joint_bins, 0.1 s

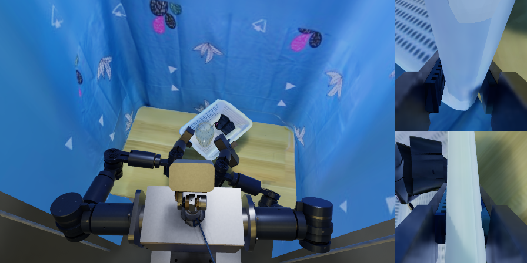R joints 126 -104 22 84 -23 -103 -60, 485 -174 121, 75 -22 -62, -61 -58 -54, 16. L joints 22 95 8 -86 -21 85 27, 520 72 125, 74 -6 -67, -52 57 -63, 21. Camera -171 -23 1284, 53 2 -85, 3 -100 -1

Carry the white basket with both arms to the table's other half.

128 128 128 128 129 130 126 0 129 128 128 126 129 133 124 0
